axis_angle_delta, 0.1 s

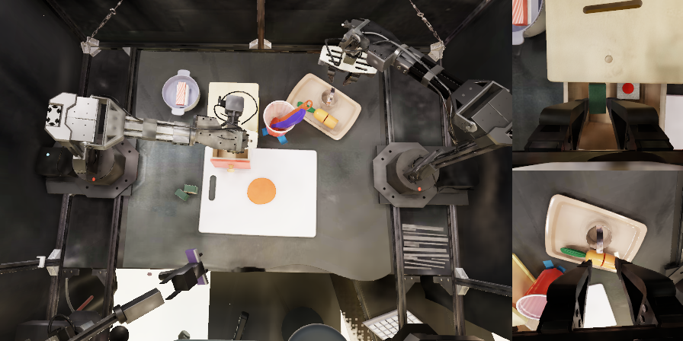R 248 -238 146, -1 1 -100, -25 -97 0, 29. L 73 87 94, 31 19 -93, 0 -98 -20, 20. Camera -201 -18 1019, 20 1 -98, 3 -100 -1

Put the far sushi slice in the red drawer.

right position: 0.0 0.0 0.0; rotation: 0.29 -0.03 -0.96 0.1; gripper: 2.9
left position: 0.4 -0.4 -1.1; rotation: -0.73 -0.23 0.64 1.6; gripper: 0.0
